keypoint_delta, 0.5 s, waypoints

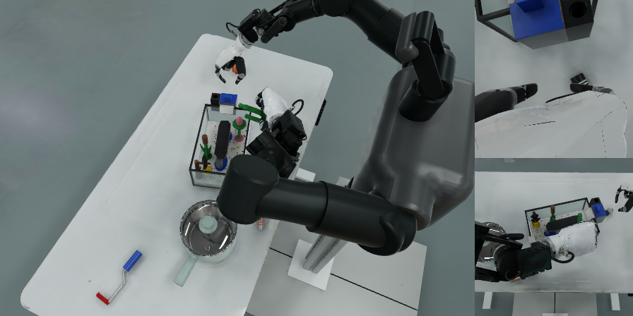R -25 883 835, 3 89 -45, -94 19 30, 37, tips -30 95 192, -31 166 205, -32 117 142, -51 122 141, -69 129 139. L 77 791 608, -35 87 35, 41 -19 89, 14, tips 12 105 198, 12 153 207, 20 115 147, 38 118 146, 56 125 146. Camera 1002, 0 86 51, 100 0 0

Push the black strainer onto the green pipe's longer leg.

R476540461505536618485515571t500500500i500500500 L500500500494503487506497513i500500500l500500500
